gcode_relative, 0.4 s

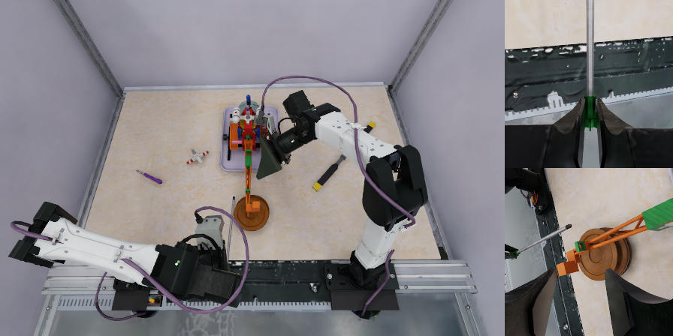R 264 -27 166, -22 83 -51, 69 -24 -68, 54. L 1 71 130, 45 -24 -86, -4 -97 25, 12. Camera -114 -18 855, 49 2 -87, 0 -100 -2

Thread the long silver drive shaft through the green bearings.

T1 G91 G1 X-0.3 Y0.4 Z-0.5 A0.2 B0.2 C0.1 S53.1
T2 G91 G1 X-20.8 Y-18.5 Z-6.7 A-2.1 B0.1 C-1.6 S0.0
